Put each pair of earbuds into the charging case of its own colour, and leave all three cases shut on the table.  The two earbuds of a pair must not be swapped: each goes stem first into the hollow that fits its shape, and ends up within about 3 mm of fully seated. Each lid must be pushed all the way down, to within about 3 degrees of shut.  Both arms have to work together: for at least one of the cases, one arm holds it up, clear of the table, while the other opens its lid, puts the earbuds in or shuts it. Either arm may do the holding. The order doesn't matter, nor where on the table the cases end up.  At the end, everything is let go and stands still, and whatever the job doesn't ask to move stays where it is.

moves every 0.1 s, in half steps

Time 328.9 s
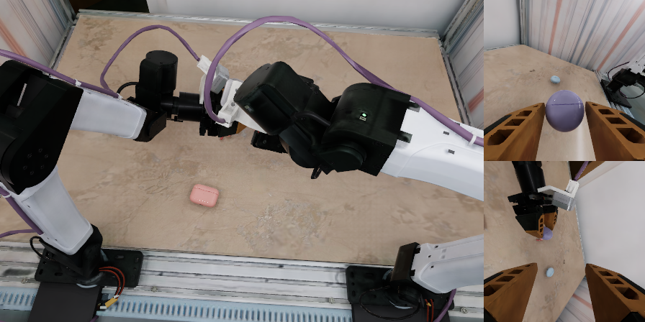C561 R512613340486561578532428562068 L503643357597522506514468406049

R476540494500558532506 L437542504507482523500
R478544494501556534500 L437542504508484525500
R480546493503556533500 L438542501506484526500
R480548493503556533500 L440538500506486526500
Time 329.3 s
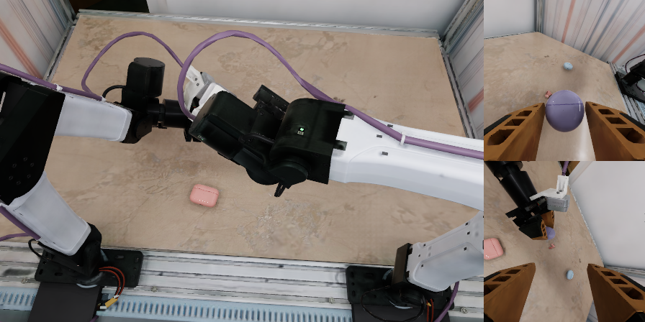C561 R503621337492562578557439555072 L493651359592536517529470409049

R478550494504556533500 L440538500506486526500
R480556493504556531500 L440538500507486527500
R482558492506556530500 L437536499507486527500
R484562491507554529505 L437534499505488528500
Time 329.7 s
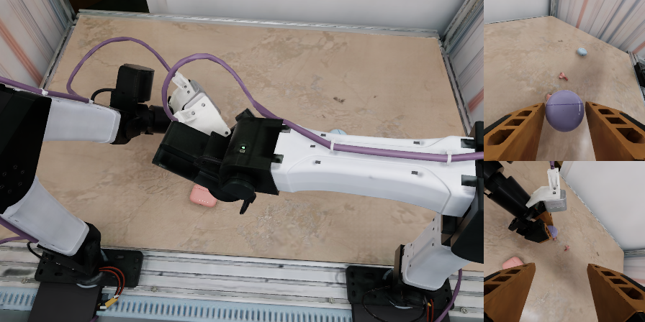C561 R494631335497563577579455541073 L483658360583550526542475413049

R486564491509554529505 L437530499505488528500
R490568491509554527500 L438530497504490531500
R490570491510554526500 L438528495504492531500
R509546496512540514500 L456516492504496520500
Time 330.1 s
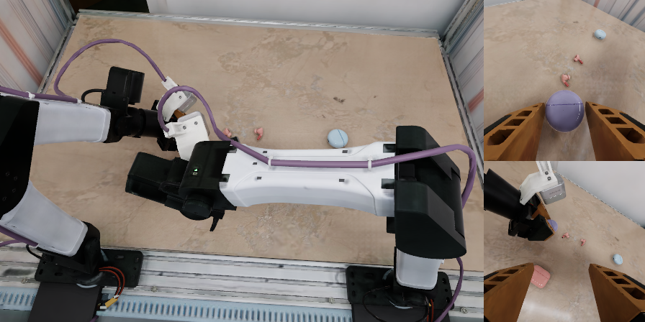C561 R485643332501565576593472522076 L473664361571563532553482417049

R514548497513540512500 L456516492502496521500
R513552495514542514500 L453516491503496523500
R514544499514534507500 L462508491502498516500
R517558495513536506500 L458508493503498518500
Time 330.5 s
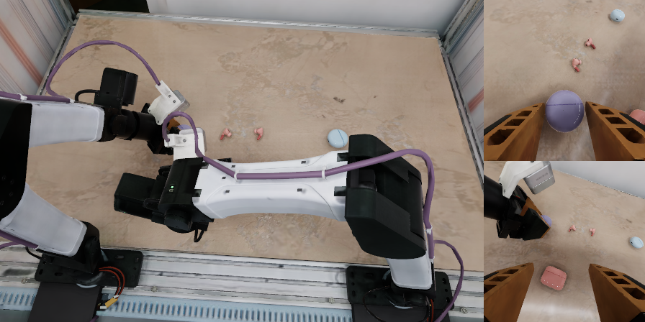C561 R481651330505565576599486506076 L466667361562571534559488420049

R519562493514538507500 L456508492502498521500
R521548498514532503500 L465504494502500516500
R524554495516532502500 L467498498506500515500
R528548495516530502500 L470496501507502512500
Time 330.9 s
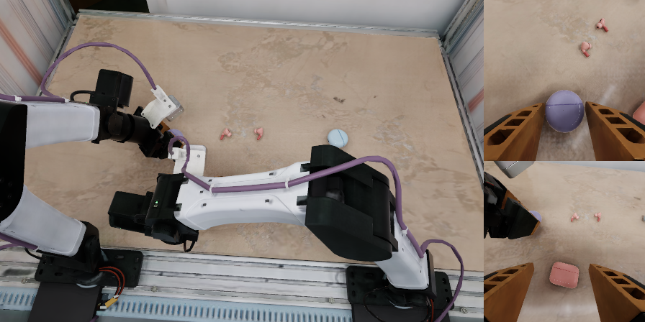C561 R478661327508565575600498491076 L460670360553578534562493422049

R527540498517528500500 L474490506508502510500
R530536501516524496500 L481494506509502507500
R533530502516520491500 L485498506509504505500
R536516505514516488500 L491504506510504503500
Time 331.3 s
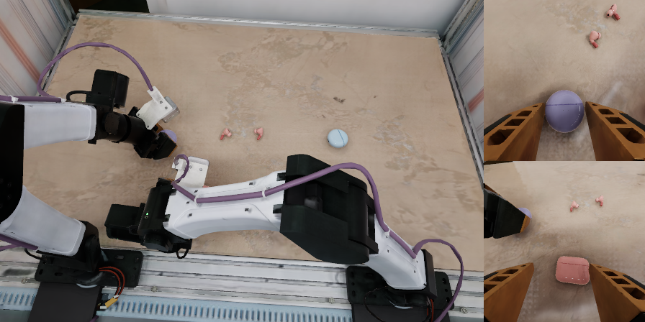C561 R477667326510565575598508480076 L456672360547581536563497422049

R539508506514510481500 L497510503506504500500
R540502508513506478500 L503510501506504498500
R542498509514504475500 L504510505507504495500
R542500509513502473500 L505512507507504495500
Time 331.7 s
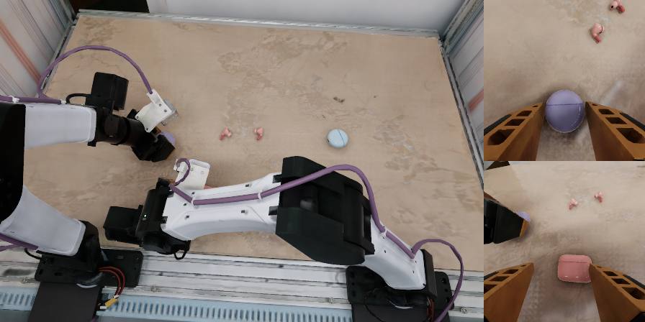C561 R476668325510565575596512476076 L455673359546582535563498423049

R544500508512502471500 L507512506507504495500
R544500508512500471500 L507512506507504495500
R540500508510500472500 L507510506507504495500
R533496506508500477500 L507508506505506496500
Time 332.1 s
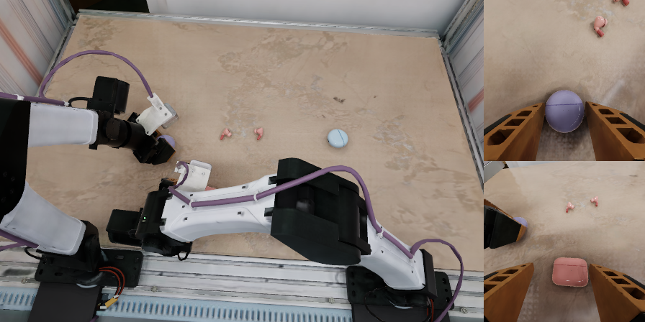C561 R479668326515561578597507476076 L455676359545582535563498423049

R527496504504500483500 L507506506504506494500
R520496501502500488500 L507502508506506493500
R511498500500500494500 L507502508506504493500
R506500500 L509500505506504493500
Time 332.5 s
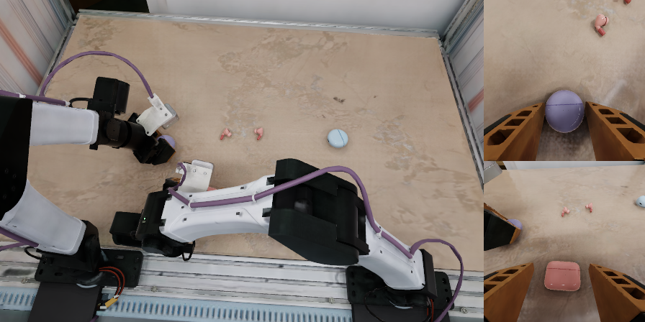C561 R481668327518559579597501476076 L455676359545582535563498422049

R504502499 L509500505504504494500
L508502503504504494500
L508502503504504494500
L507502501502504495500
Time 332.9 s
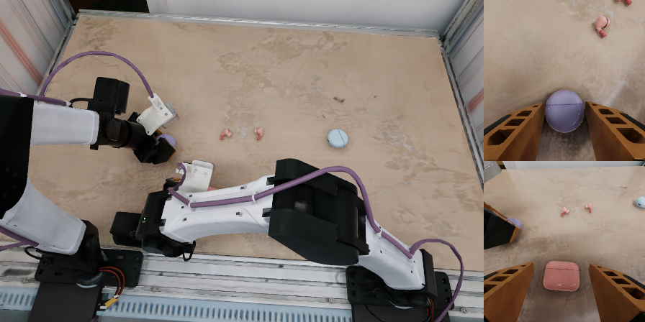C561 R481668327519559579597501476076 L455676360546581537563499422049

L507502497500504496500
L507502495
L504500494
L504500494
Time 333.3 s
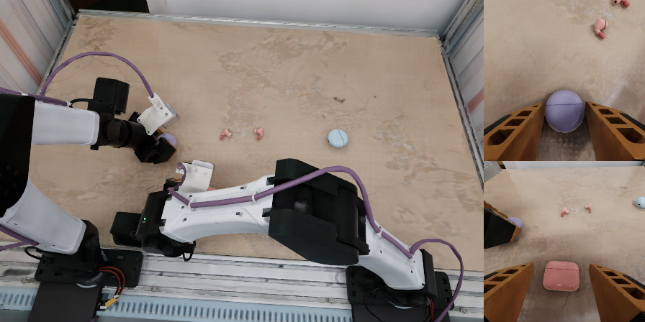C561 R482668327519559579597501476076 L456676360547580537562499422049

L502500495
L502500495
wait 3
R495508493
R493516488
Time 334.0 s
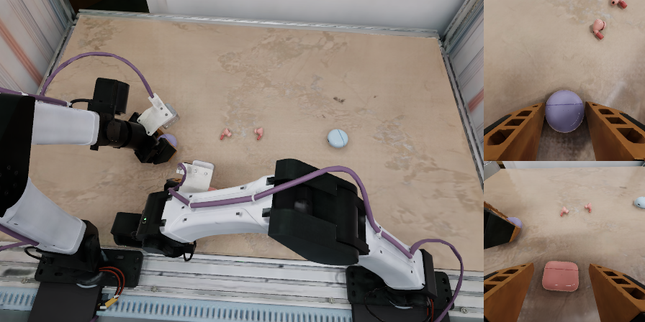C561 R482668327519559579597501476076 L456676360548580536562499421049

R492524486
R493532488
R494538491499502498500
R496538495
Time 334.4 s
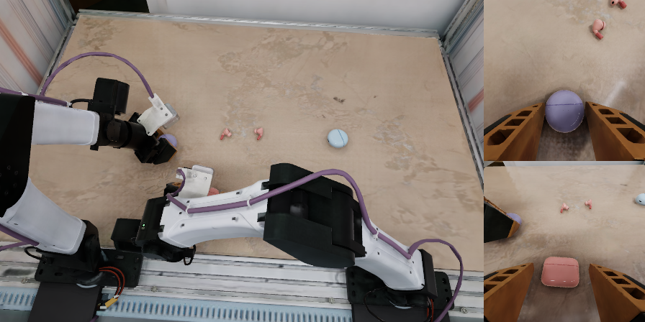C561 R482671325519558579597500476076 L456676360548580536562499421049

R494530496
R492524497
R490522497501502504500
R490524497
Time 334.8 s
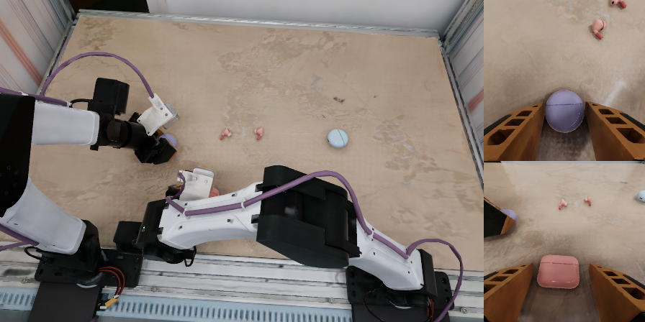C561 R482673325521558579597499475076 L456676360548580536562499421049

R490526497501502502500
R488520498
R488514498
R487510499
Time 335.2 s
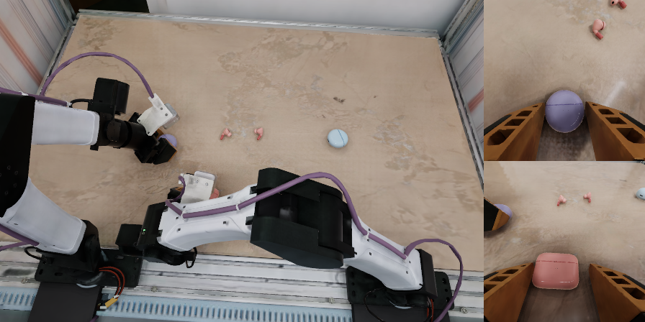C561 R483676325522558578597498475076 L456676360548580536562499421049

R487508499
R487508499
R487508499
R487508499
R487506499
R488502498
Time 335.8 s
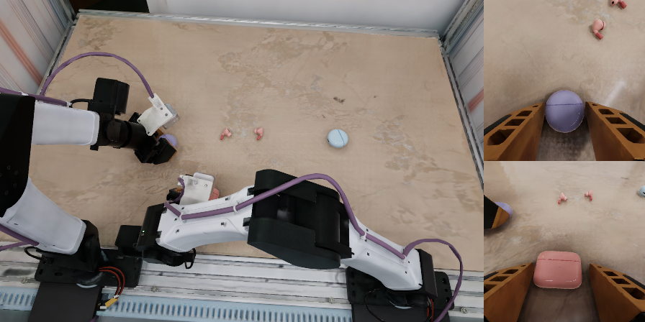C561 R482677325521558579597499474076 L456676360548580536562499421049

R491498499
R496498500
hold
hold
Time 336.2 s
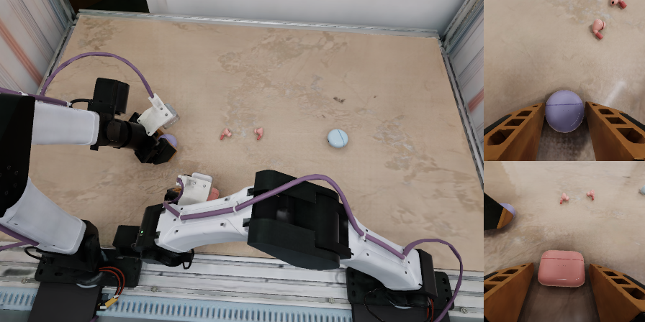C561 R481677325521558579597500475076 L456676360548580536562498421049

hold
R503500501499502498495
R503500501499500498495
R503500501499500498491
R506500500499500498491
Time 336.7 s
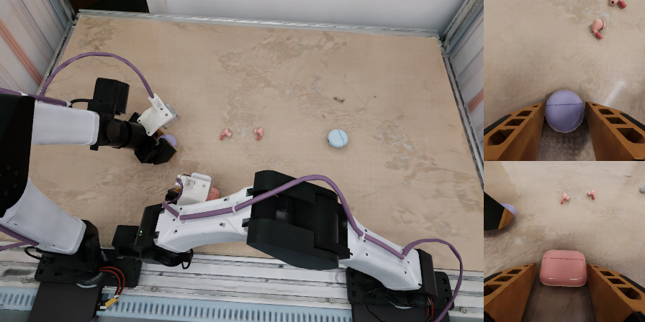C561 R480677325520558579597501474067 L456676360548580536562498421049

R506500500499500498491
R506500500499500498491
R506500500499500498491
R506500500499500498491
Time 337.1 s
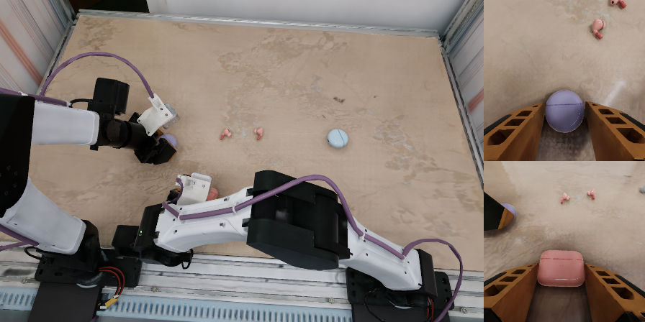C561 R480677325520558579597501474061 L456676360548580536562498421049

R506500500499500498495
R506500500499500498495
R506500500499500498495
R504500500499500498506
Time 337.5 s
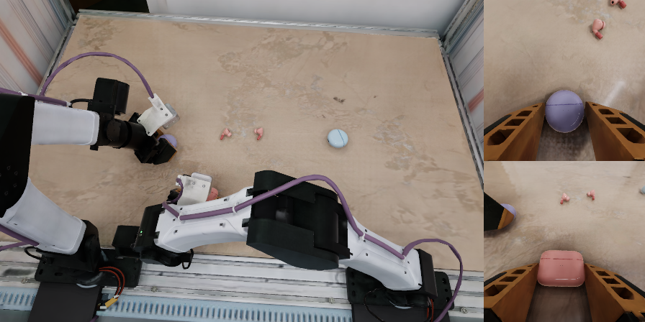C561 R480677325520558579597501474061 L456676360548580536562498421049

R504500499
hold
hold
L499500503502500499518
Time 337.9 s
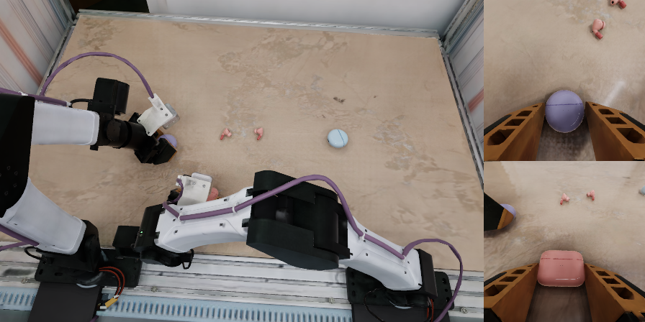C561 R481677325521558579597500475061 L456676359548580535562498421052

L499500503502500499518
L501500504502500499511
L500498506
L500498506
L500498506
L500498506
R504500499 L500498506
R504496499497500497500 L500492506506500498500
